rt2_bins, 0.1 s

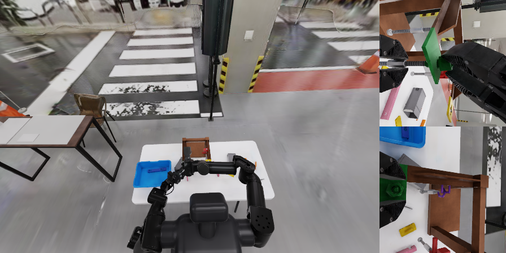R 491 80 293, 61 3 -79, 4 -100 0, 33. L 485 88 203, 70 -70 -13, -71 -71 0, 13. Camera -84 47 1376, 65 1 -76, -2 -100 -3

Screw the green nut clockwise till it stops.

0 128 128 127 129 129 140 172 128 128 128 128 128 128 255
